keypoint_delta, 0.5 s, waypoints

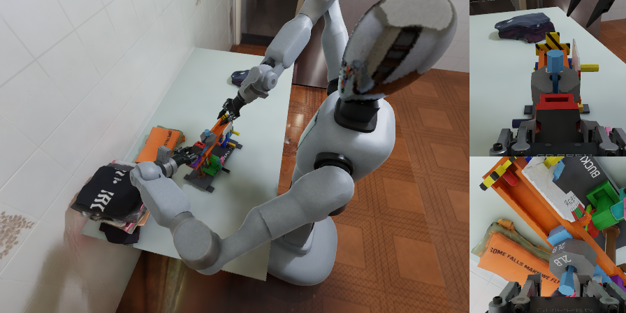R -67 736 705, -60 80 1, 32 24 -92, 34. L -176 805 593, 42 49 76, 87 1 -49, 48. Camera 1041, 0 82 57, 100 0 0

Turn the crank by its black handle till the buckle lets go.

R500500500499499504502501496 L500509500462501521538501478
